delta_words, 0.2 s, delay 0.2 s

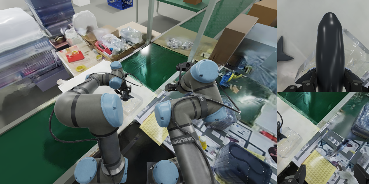R 217 541 439, 3 88 48, 100 -1 -4, 88. L -106 859 646, 15 99 -5, 99 -14 6, 50. Camera 972, 0 78 62, 100 -1 0

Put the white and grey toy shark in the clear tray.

L right 21 down 1 near 23 tipaway 1 cw 19 tipright 1 close 40
